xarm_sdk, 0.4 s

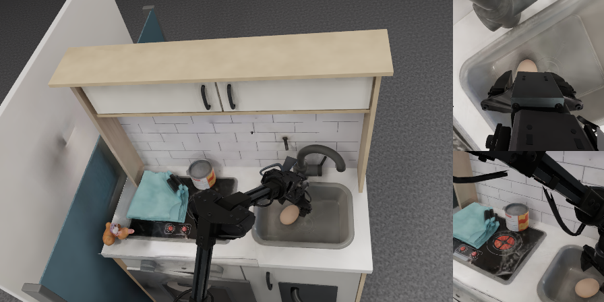R 333 -166 69, 17 2 -98, -50 -86 -10, 48. Camera -189 -227 984, 59 22 -78, 13 -98 -17
arm.set_servo_cartesian([333.5, -165.8, 69.1, -174.1, -8.0, -30.7])
arm.set_gripper_position(836)

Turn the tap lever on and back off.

arm.set_servo_cartesian([336.3, -182.2, 94.5, -163.1, -22.2, -30.1])
arm.set_gripper_position(728)
